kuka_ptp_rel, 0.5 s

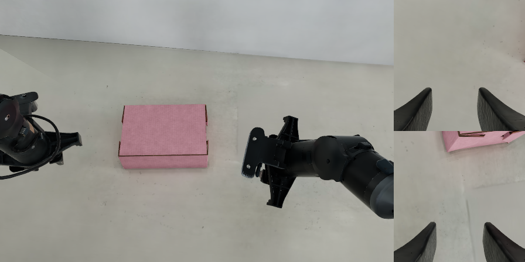R joints 24 86 -50 19 31 -75, 308 -128 131, 35 31 -89, 94 -16 31, 40. L joints -5 81 -51 5 57 -28, 264 295 144, 14 7 -99, 36 -93 -1, 39. Camera 21 -21 713, 51 5 -86, 9 -100 0

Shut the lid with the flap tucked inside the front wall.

R: PTP_REL {A1 -0.55, A2 -0.55, A3 0.51, A4 -0.03, A5 -0.15, A6 -0.08}
R: GRIP(41.8)
L: GRIP(39.6)
